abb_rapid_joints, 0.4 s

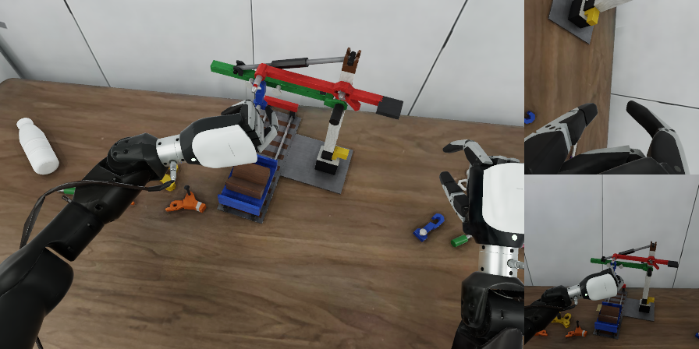R joints -13 -17 -17 -6 -61 -10 6, 526 -300 186, 74 27 -61, 62 7 78, 31, tips -9 129 179, -6 181 173, -12 129 110, -34 125 105, -51 127 109. L joints -49 22 -39 39 122 6 54, 602 14 184, 94 -24 -25, -25 -97 2, 21, tips 52 135 169, 48 178 163, 41 132 105, 62 128 97, 78 128 96. Camera 170 -50 759, 46 6 -88, 12 -99 -1
T_ROB_R: MoveAbsJ [-13.0,-16.6,-16.5,-6.1,-60.7,-9.7,6.4], vmax, fine, tool0;
T_ROB_R: g_MoveTo 30.9;
T_ROB_R: Set_thumb [-9.3,129.3,178.6];
T_ROB_R: Set_index [-6.2,181.1,172.8];
T_ROB_R: Set_middle [-12.2,129.0,110.3];
T_ROB_R: Set_ring [-34.1,125.1,105.0];
T_ROB_R: Set_little [-50.8,126.9,108.9];
T_ROB_L: MoveAbsJ [-49.1,21.6,-38.9,38.8,121.9,5.6,53.7], vmax, fine, tool0;
T_ROB_L: g_MoveTo 21.5;
T_ROB_L: Set_thumb [52.2,135.0,168.9];
T_ROB_L: Set_index [47.7,178.1,162.7];
T_ROB_L: Set_middle [40.7,131.8,105.3];
T_ROB_L: Set_ring [62.2,128.3,97.1];
T_ROB_L: Set_little [77.8,127.9,95.8];

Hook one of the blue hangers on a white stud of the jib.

T_ROB_R: g_MoveTo 34.5;
T_ROB_R: Set_thumb [-9.2,130.1,178.3];
T_ROB_R: Set_index [-6.1,180.5,172.7];
T_ROB_L: MoveAbsJ [-51.8,19.4,-38.5,47.1,121.6,8.3,58.9], vmax, fine, tool0;
T_ROB_L: g_MoveTo 0.0;
T_ROB_L: Set_thumb [52.3,134.8,169.0];
T_ROB_L: Set_index [47.8,178.2,162.8];
